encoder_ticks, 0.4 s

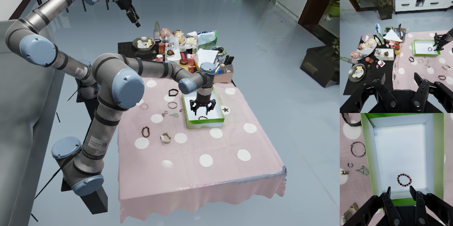R joints -60 -124 -84 -62 90 -52, 659 -69 71, 0 0 -100, 99 -14 0, 60. L joints -45 -52 -111 -85 71 42, 371 360 427, 48 3 -87, -1 -100 -4, 88. Camera 337 -904 996, 12 68 -72, 99 -17 0
1368,632,1096,1339,3072,1459,60,1539,1452,788,1086,2857,2528,88

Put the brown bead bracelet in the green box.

1398,762,993,1313,3072,1371,60,1539,1452,788,1086,2857,2528,88
